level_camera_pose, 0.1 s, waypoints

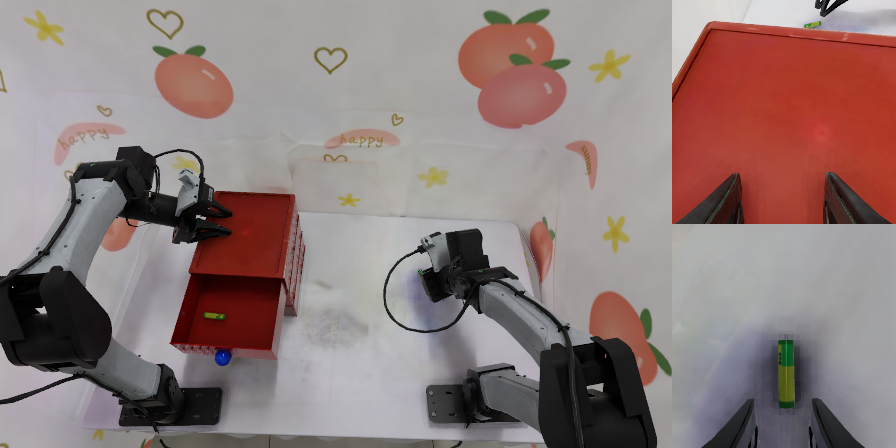R 200 817 354, -20 88 44, 91 0 41, 27. L -239 637 399, 83 55 9, 11 1 -99, 41. Camera 866, -2 85 52, 100 2 0
R550704338480588544591500541027 L440659350583555509511501401041

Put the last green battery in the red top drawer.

R550704338480587544591500542028 L440661350581558509511499401040
